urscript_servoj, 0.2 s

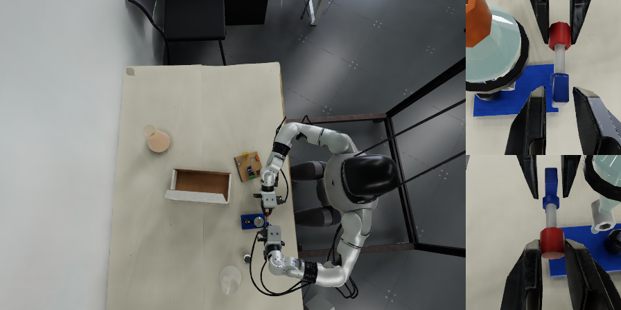R joints -68 -40 64 0 52 28 31, 276 71 85, 7 84 -53, 100 -9 -1, 16. L joints -49 69 -41 9 -32 4 -70, 281 127 90, -3 -70 -71, -99 9 -4, 19. Camera 417 89 1143, -2 -25 -97, -100 10 0
servoj([-1.1827, -0.7014, 1.1087, 0.0066, 0.9068, 0.4911, 0.5396]) # right
rq_move(206) # right
servoj([-0.8636, 1.1960, -0.7089, 0.1502, -0.5656, 0.0671, -1.2288]) # left
rq_move(196) # left

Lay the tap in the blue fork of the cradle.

servoj([-1.1800, -0.7095, 1.1098, -0.0010, 0.9070, 0.4942, 0.5368]) # right
rq_move(239) # right
servoj([-0.8635, 1.1983, -0.7088, 0.1464, -0.5657, 0.0738, -1.2289]) # left
rq_move(194) # left
